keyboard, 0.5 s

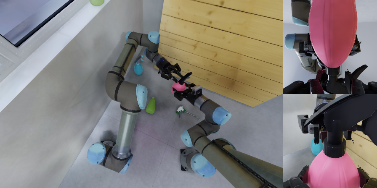R 219 676 364, -43 44 79, 88 -1 48, 81. L 205 610 383, 57 -9 -82, 82 -3 58, 42. Camera 965, -4 91 42, 100 4 0

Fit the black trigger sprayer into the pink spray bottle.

R> x39 L> a3 r3 w4 z45
